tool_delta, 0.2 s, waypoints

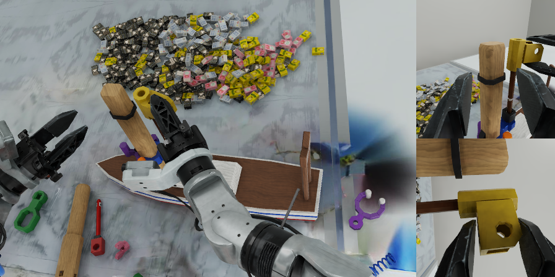R -172 459 387, -45 -18 88, 8 -98 -16, 34. L -299 457 376, 79 -16 59, 59 0 -80, 37. Camera 717, -17 81 56, 98 21 0

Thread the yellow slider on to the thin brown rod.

R499497499514502501498 L500500500500500500501
